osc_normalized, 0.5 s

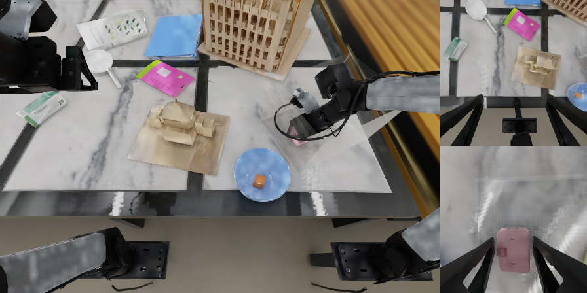R 363 -170 25, 22 28 -93, 49 -86 -15, 62. L 270 357 306, 45 -1 -89, 3 -100 2, 98. Camera 2 77 556, 50 0 -87, 0 -100 0

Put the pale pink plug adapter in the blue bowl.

[-0.005, -0.007, -0.008, -0.007, 0.004, -0.010, 0.23, 0.000, 0.000, 0.000, 0.000, 0.000, 0.000, -1.00]
